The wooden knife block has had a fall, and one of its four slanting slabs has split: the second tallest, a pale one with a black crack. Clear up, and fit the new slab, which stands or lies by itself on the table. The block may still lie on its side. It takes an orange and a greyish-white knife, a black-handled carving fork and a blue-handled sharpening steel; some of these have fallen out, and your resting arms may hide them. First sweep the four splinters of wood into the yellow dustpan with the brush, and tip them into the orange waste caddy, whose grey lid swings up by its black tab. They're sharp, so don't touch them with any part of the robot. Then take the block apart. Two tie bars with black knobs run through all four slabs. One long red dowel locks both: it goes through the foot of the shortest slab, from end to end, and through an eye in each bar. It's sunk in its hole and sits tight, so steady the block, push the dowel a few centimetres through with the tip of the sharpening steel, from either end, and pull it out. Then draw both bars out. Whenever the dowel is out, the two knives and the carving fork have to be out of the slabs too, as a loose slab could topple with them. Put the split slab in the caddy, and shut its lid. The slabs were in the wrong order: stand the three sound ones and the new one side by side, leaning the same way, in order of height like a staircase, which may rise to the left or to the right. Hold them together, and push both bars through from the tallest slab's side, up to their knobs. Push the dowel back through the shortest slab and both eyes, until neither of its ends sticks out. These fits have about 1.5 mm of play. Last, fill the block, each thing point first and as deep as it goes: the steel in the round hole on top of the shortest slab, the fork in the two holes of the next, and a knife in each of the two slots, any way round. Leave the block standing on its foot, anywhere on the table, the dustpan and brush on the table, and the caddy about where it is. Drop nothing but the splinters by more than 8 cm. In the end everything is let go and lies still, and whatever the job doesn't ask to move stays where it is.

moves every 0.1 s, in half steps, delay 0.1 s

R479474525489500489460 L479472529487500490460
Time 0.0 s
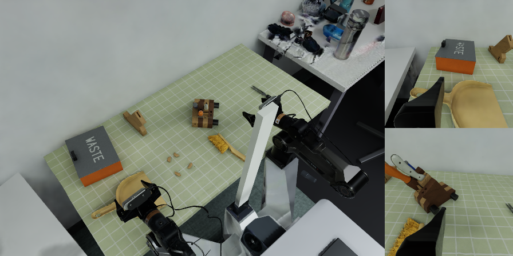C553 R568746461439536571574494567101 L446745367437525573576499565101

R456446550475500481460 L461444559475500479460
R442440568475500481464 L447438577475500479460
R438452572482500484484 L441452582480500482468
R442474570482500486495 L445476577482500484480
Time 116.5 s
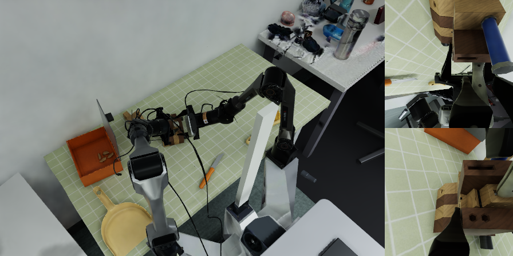C553 R489764454419557513473444578064 L486751441549565558479444580031

L500500498500498500485
L500500498500500500492
L502500498500500498492
L502500498500500498492
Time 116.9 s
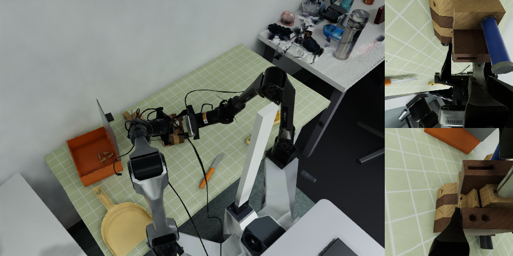C553 R489764454419557513473444578064 L486751441549565558479444580018

hold
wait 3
L502478484
L506456467
L511436454
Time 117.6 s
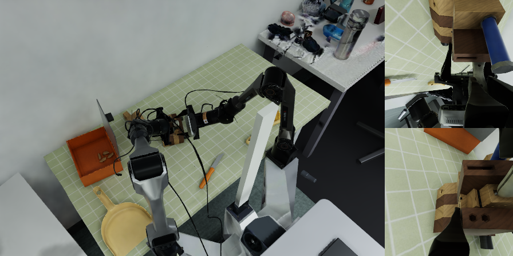C553 R489764454419557513473444578064 L486750440549564559478444580018

L514426448
L514426446
L514426446
L512434450
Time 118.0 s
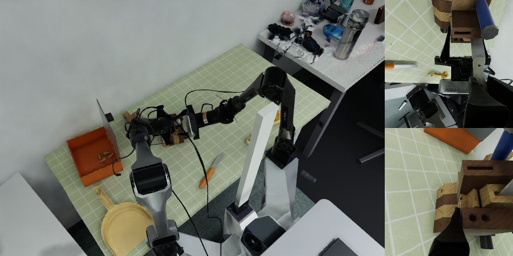C553 R489764454419557513473444579064 L488739433549564560477444579018

L511440454
L506450465
L505458471
L502472482
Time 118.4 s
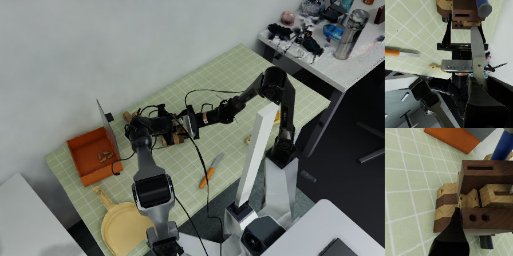C553 R489764454419557513473444579064 L490731427550564559477444580018

L499482488
L489462489502504514490
L478436487503506524490
L465440480504512536490
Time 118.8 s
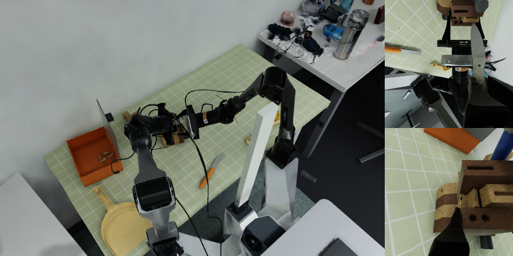C553 R489764454419557513473444579064 L490728426549565558480443580018

L457458477505514542490
L450486474506516548490
L447498476506516550490
L445508477508516551490
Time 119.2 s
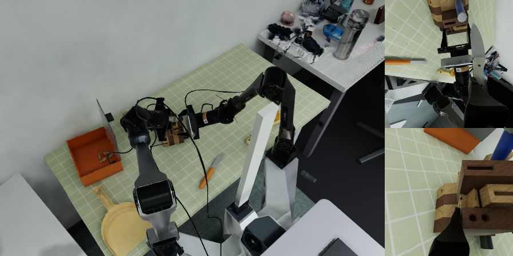C553 R489764454419557513473444579064 L484722423540573556499440580018

L445512479508516551490
L443518479509516553490
L441526481509516553490
L439532481509516553490
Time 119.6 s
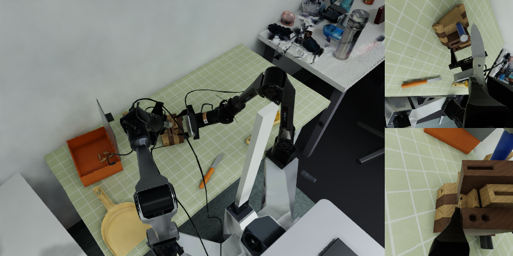C553 R489764454419557513473444579064 L476725420526580555523440577018

L440534483511516553490
L440536483511516553490
L440538485511516553490
L440542485511516553490
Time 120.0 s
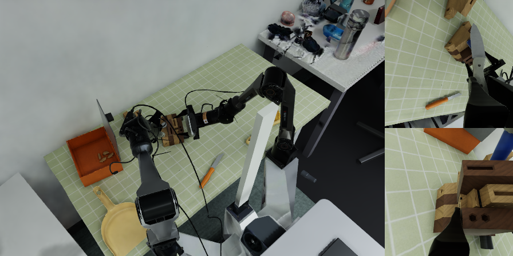C553 R489764454419557513473444579064 L467733417511583555545446571018

L440544485511516555490
L440548487511518555490
L440550489511518555490
L442554489512518553490
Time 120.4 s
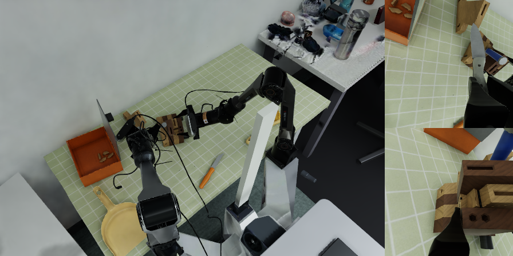C553 R489764454419557513473444579064 L459743414495582557564458565018

L442554489512518553490
L457530495511514539490
L459532497511514537490
L457542497511514537490
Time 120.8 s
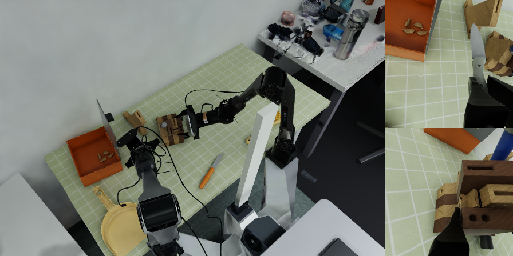C553 R489764454419557513473444579064 L452752412483577561578472556018

L461542497510512533490
L461552497508512535490
L462558499508512535490
L462564499507510537490
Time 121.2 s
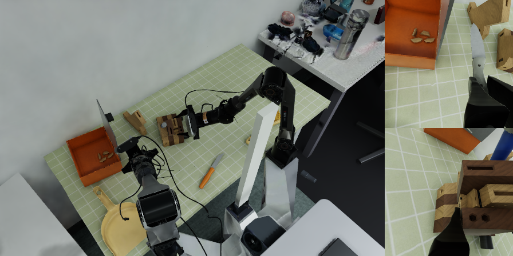C553 R489764454419557513473444579064 L446762410474571566585485550018

L468568500506510532490
L472564501507508525490
L478556503508506519490
L487544506508506515490
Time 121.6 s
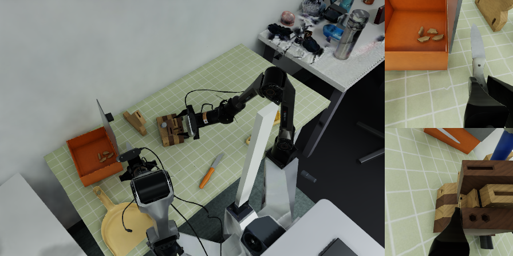C553 R489764454419557513473444579064 L442773409468567567589497546018

L491524507507504509490
L495518507507504505490
L497518506504504503490
L501522506
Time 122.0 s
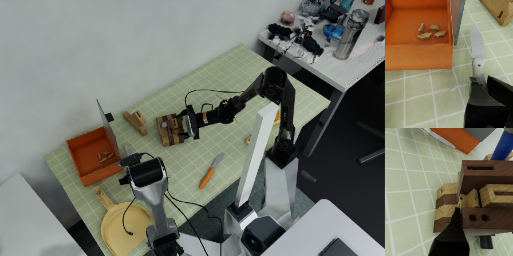C553 R489764454419557513473444579064 L441779409465564568589500545018

L501518506
L501516506
L503514506
L502514504
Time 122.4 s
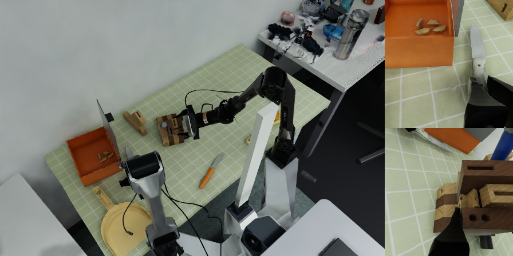C553 R489764454419557513473444579064 L440783409465564568589501545018

L502514504
L503508506
L503502506
L504502502
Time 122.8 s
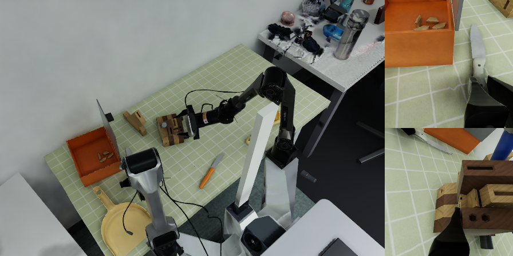C553 R489764454419557513473444579064 L440785409465563569590502544018

L504502502
L504502502
L504502502
L504502502
L504502502
L504502502
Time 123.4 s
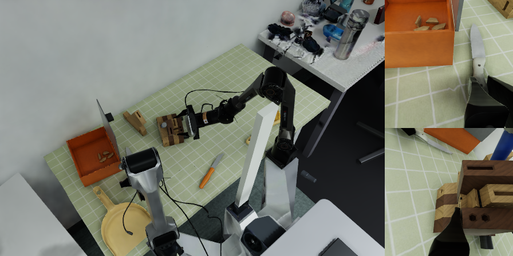C553 R489764454419557513473444579064 L440785410465563569590501544018

L504502500
hold
hold
hold
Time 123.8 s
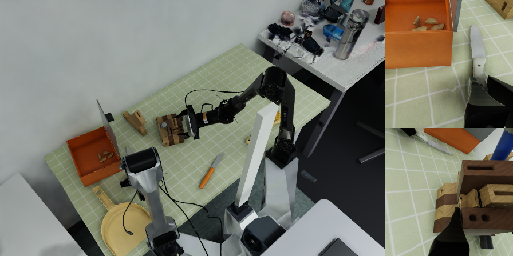C553 R489764454419557513473444579064 L441785410466562570590501544018

hold
L502502498500500500516
L502502498500500500516
L500502498500500500511
hold
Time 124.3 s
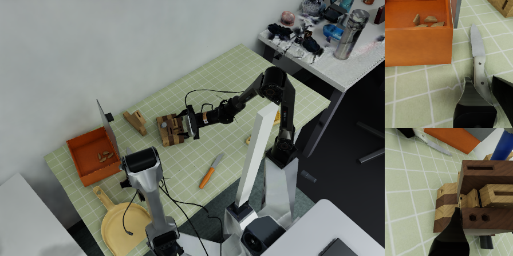C553 R489764454419557513473444579064 L441785409466563570590500544032

L498496502
L498496502
L498496502
L498496502
L498496502
L498496502
L498496502
L498496502
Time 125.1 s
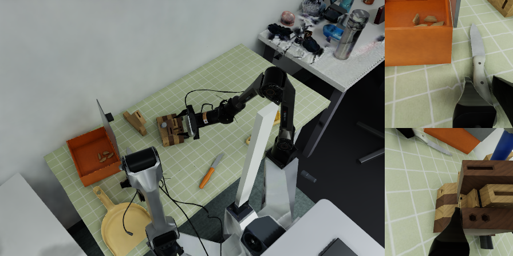C553 R489764454419557513473444579064 L441785409466563570590500544033

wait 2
L508480483500500500506
L518462464500500500506
L517446456505492495500
L509442459509484491500
